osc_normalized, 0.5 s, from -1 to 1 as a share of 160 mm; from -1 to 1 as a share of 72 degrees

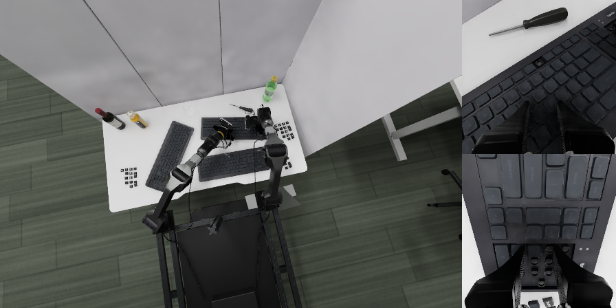R 431 -349 26, -2 0 -100, 98 -18 -2, 30. L 457 -166 25, 47 -48 -75, -72 -70 0, 31. Camera 49 -102 1230, 20 -4 -98, -19 -98 0

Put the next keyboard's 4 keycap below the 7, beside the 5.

[0.003, 0.001, 0.004, -0.004, 0.005, 0.000, 0.48, 0.001, 0.000, 0.004, 0.001, 0.002, 0.000, 0.36]
